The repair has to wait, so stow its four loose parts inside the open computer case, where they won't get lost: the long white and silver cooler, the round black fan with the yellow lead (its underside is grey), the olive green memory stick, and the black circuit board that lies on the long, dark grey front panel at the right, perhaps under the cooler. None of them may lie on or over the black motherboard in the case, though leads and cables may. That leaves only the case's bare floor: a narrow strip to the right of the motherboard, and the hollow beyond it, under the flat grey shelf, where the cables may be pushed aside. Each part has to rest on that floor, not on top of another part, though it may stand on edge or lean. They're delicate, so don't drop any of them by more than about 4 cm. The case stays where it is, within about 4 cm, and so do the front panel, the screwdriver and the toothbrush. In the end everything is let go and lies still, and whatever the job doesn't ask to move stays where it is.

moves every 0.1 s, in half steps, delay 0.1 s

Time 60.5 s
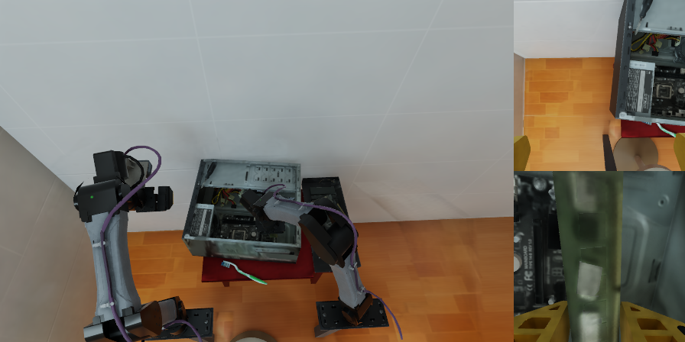C555 R511751358515598515599484500026 L423670348499587549600498504093

R517520511509504487500
R517518511509504487500
R517518509507504486500
R517518509507504486500
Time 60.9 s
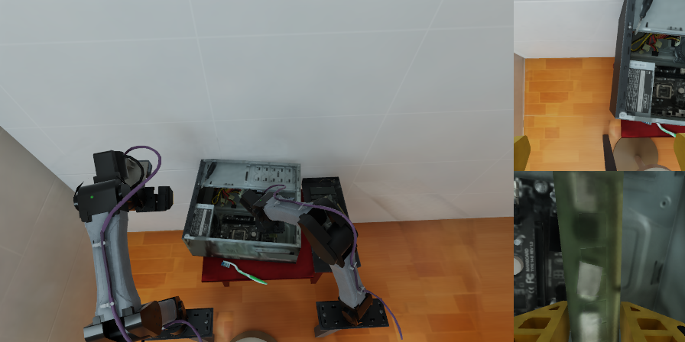C555 R511751359516598515599484499026 L423670348499587549600498504093

R515516509507504488500
R512508507507502492500
R506500506504500494500
R502498504
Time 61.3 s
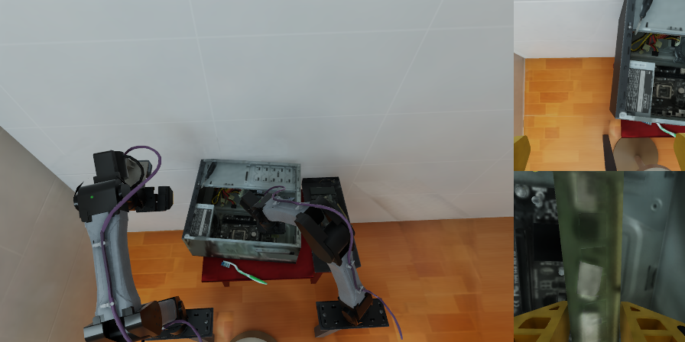C555 R513753360521596518598479497026 L423670348499587549600498504093

hold
R496498500
R496498500
R496498500
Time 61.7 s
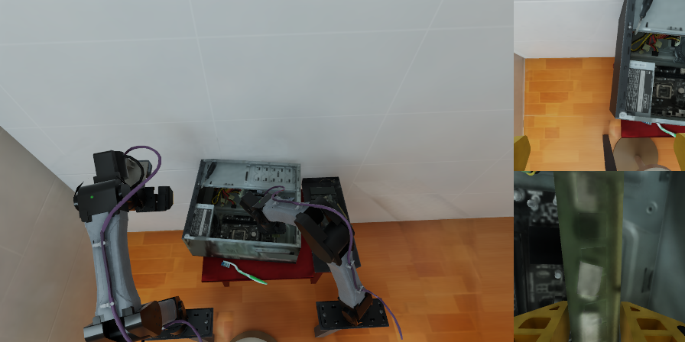C555 R513754360522596518598478497026 L423670348499587549600498504093

R496498500
R496498502
R496496502
R498496500
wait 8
R516516505
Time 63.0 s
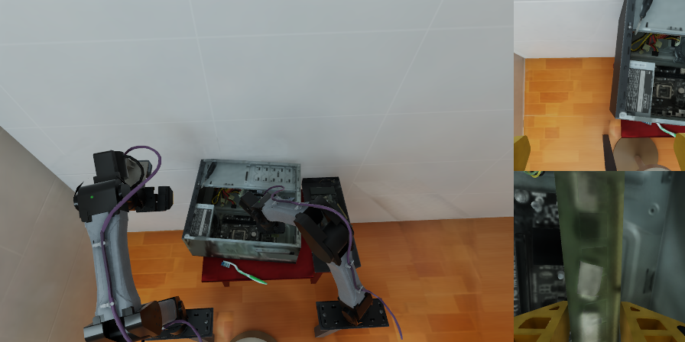C555 R513753360522596518598478497026 L423670348499587549600498504093

R531534514500498502500
R545550521
R550558528500494502500
R532546530502494504500
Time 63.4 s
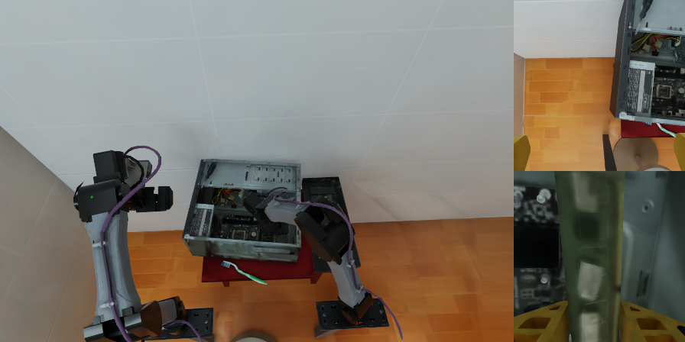C555 R519758361523596516597477497026 L423670348499587549600498504093

R520542534502494504500
R514540533500494506500
R514538531498494506500
R514532533496496506500
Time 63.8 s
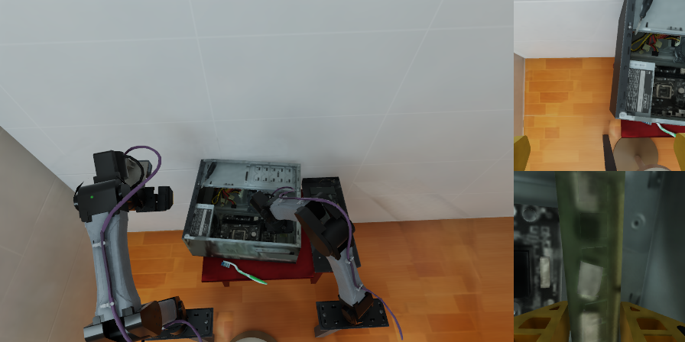C555 R523763364524596515597476499026 L423670348499587549600498504093

R506526533496496506500
R497522534497496508500
R498518530497496508500
R500516524497496508500
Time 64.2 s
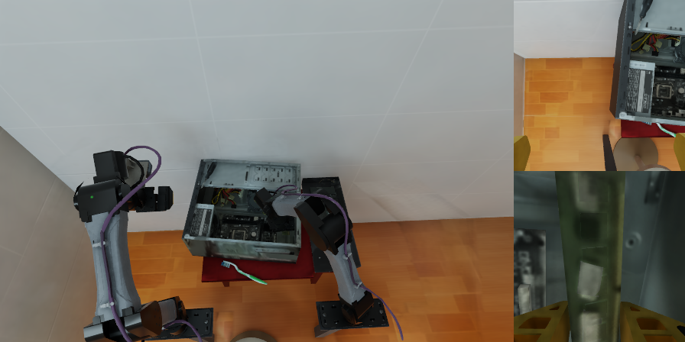C555 R524765367523596513597476500026 L423670348499587549600498504093

R500518524500498506500
R498518524502498506500
R498518524504498506500
R499516520504498506500
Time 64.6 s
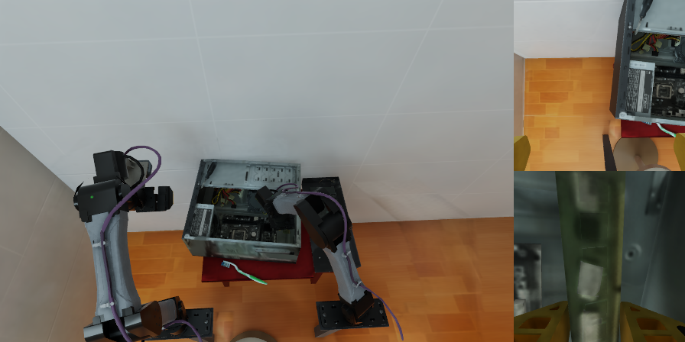C555 R525767368524596512597476501026 L423670348499587549600498504093

R497512520504498506500
R497510520504498506500
R497510518504498506500
R497510518504498506500
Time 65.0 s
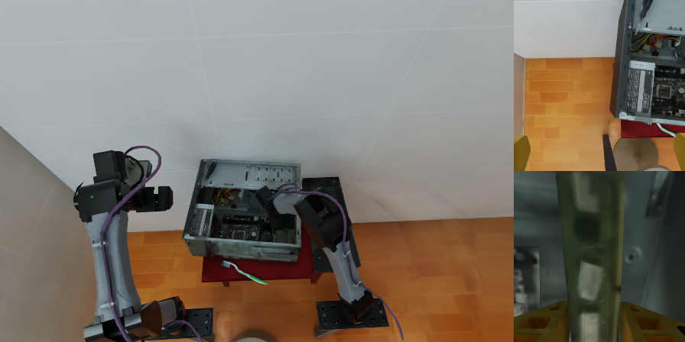C555 R525767368523596512597476501026 L423670348499587549600498504093

R497510518504500506500
R497510514502500506500
R495506510
R494502506
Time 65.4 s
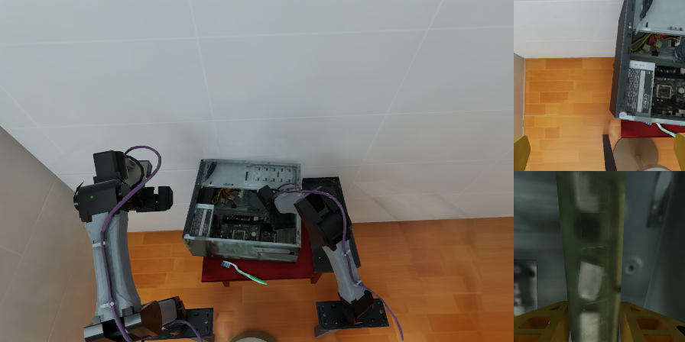C555 R525768370522597513598478501026 L423670348499587549600498504093

R494498504
hold
hold
hold
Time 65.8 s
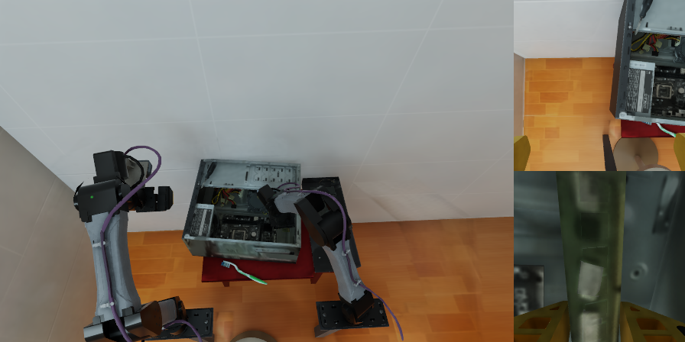C555 R524768371520597514598479501026 L423670348499587549600498504093

hold
R500500500500500500514
R500500498500500500510
R500500498500500500506
hold
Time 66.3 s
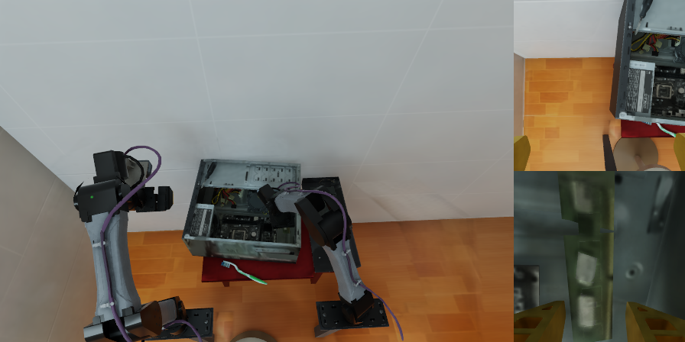C555 R525768371521597513598479501034 L423670348499587549600498504093

R498502498
R498502498
R495488484
R490474471
R482462449
R471450426
R469446426
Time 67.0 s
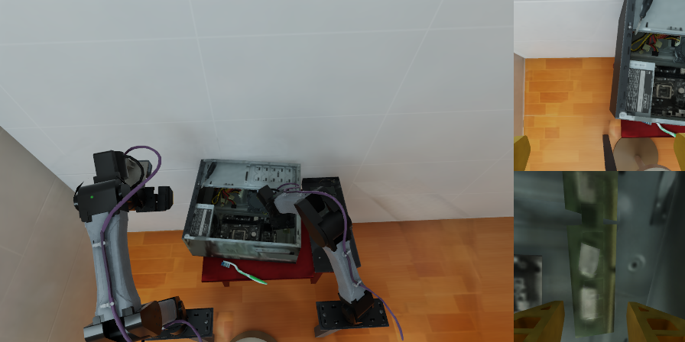C555 R522766365520597514598479503035 L423670348499587549600498504093

R470416444503512512500
R477390458501524518500
R488362467504532522500
R494346473508538523500
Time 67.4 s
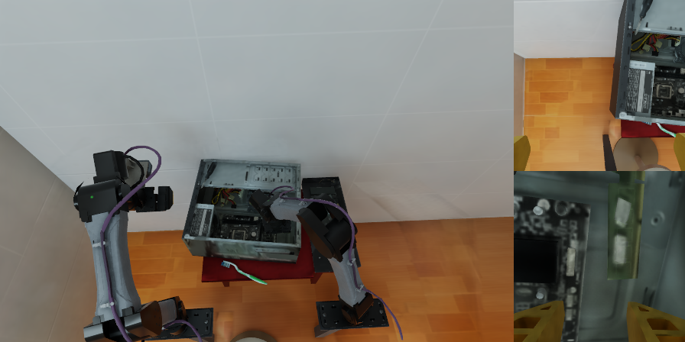C555 R517754362513598516599487497035 L423670348499587549600498504093

R502342478517542519500
R509344481521546516500
R528366472521546514500
R546384469521548514500
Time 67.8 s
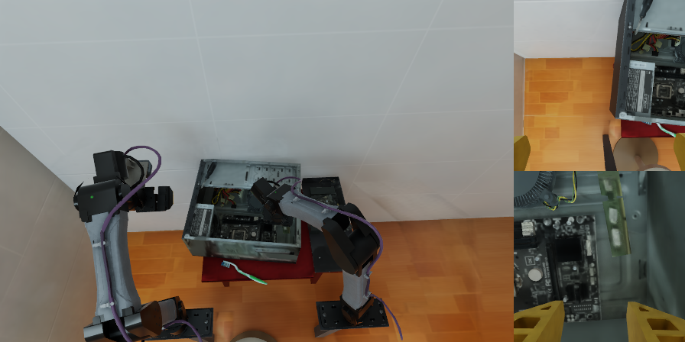C555 R515732362504597524598501478035 L423670348499587549600498504093

R575418463519548513500
R599450459517548513500
R591478463511538509500
R588486474513538511500
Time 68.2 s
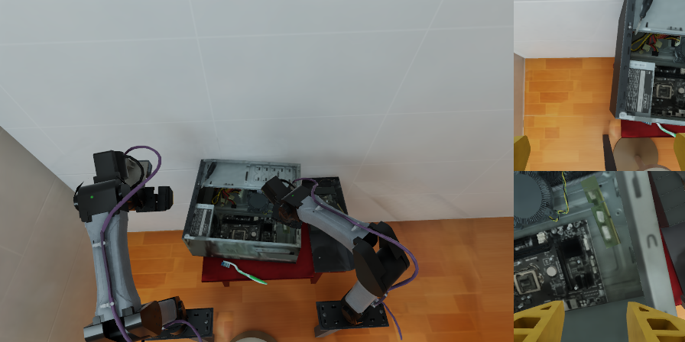C555 R527723355501595530590512458035 L423670348499587549600498504093

R582486478517536515500
R574486481517532517500
R571482483520534522500
R569482485520534524500
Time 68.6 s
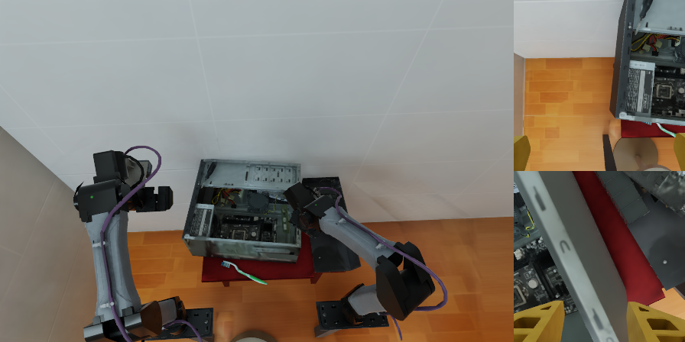C555 R538722352501594534583518447035 L423670348499587549600498504093

R559490482518530523500
R561494485518530525500
R561500486520528528500
R559514492520528530500
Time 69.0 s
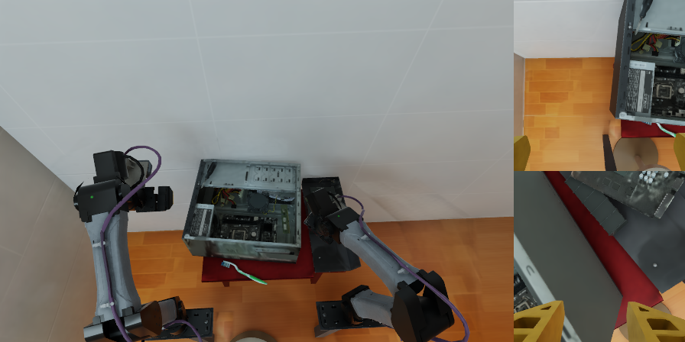C555 R552723348498591541568531434035 L423670348499587549600498504093

R548522500522524528500
R529532510524516528500
R521536518524512528500
R516536523528510526500
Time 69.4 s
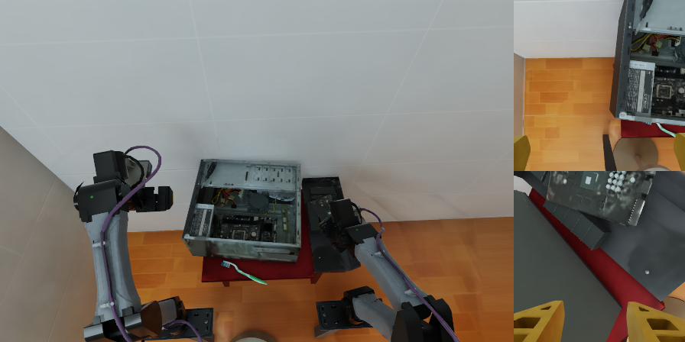C555 R560730347495589544556540427035 L423670348499587549600498504093

R516532531530508526500
R516528533532508524500
R517526537534508525500
R515528537534508523505
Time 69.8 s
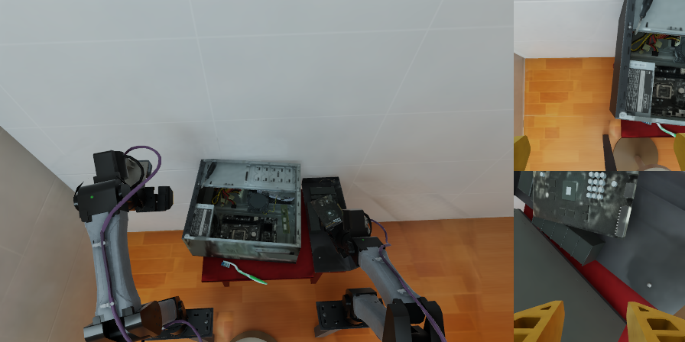C555 R566739348489585552542552425037 L423670348499587549600498504093

R517532535532508522505
R517530535532506522500
R519526538537508521500
R517518539537506519500
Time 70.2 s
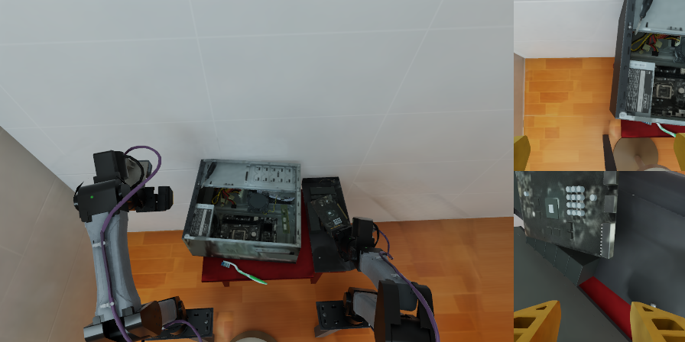C555 R570749349486581557530558424040 L423670348499587549600498504093

R515508539537504517500
R513496543537502513500
R507482539533500509500
R504480532532498506500
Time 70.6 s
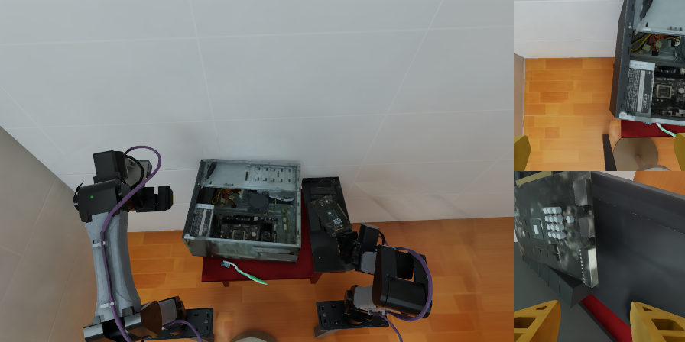C555 R573755351483576563521565427040 L423670348499587549600498504093

R504482526528500504500
R505494516522502506500
R503496512520502505500
R505492514520502507500
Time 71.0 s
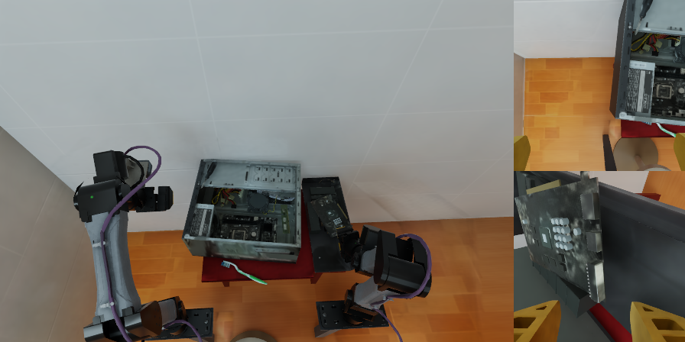C555 R574756353482572567519569431040 L423670348499587549600498504093

R505490514520502507500
R503486514520502505500
R497482512518500505500
R495480508516500503500
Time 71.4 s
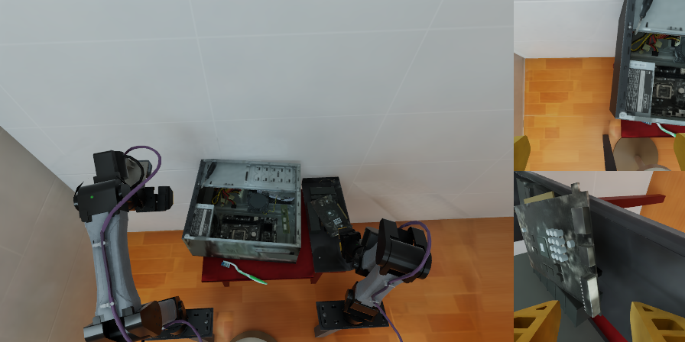C555 R576758354481569570517572433040 L423670348499587549600498504093

R496480506514500503500
R494484502510500503500
R494486500508500505500
R496488500506500502500
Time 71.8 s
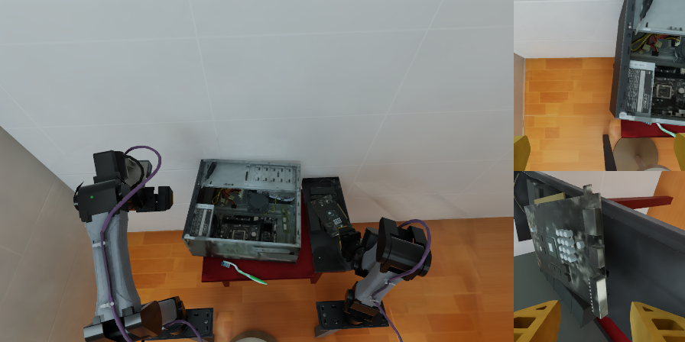C555 R575757354481567572516574435040 L423670348499587549600498504093

R498488504
R500490504
R500492504
R500492504
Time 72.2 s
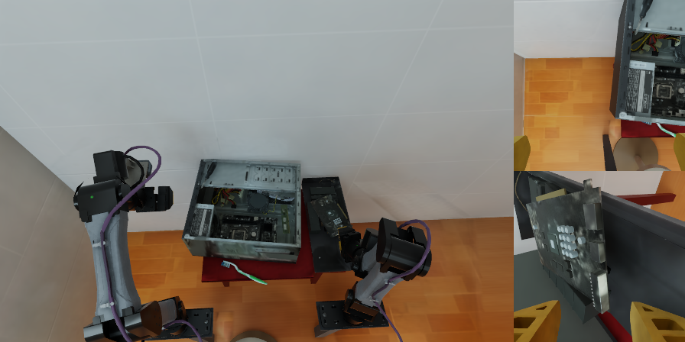C555 R575756354480566573515575436040 L423670348499587549600498504093

R500494504
R500496502
hold
hold
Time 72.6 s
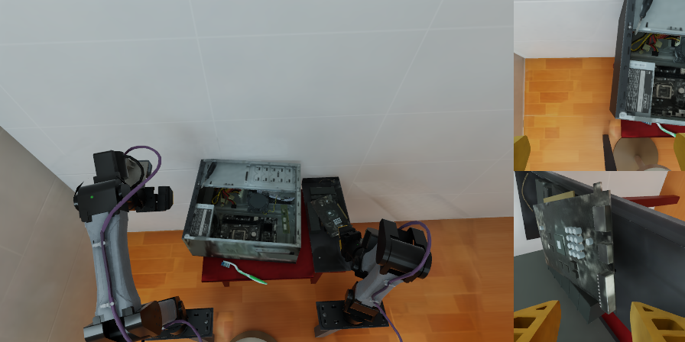C555 R575755355481565574516576437040 L423670348499587549600498504093

hold
R499510508
R499518516
R500526524500500498500
R500530532
R503522540506502494500
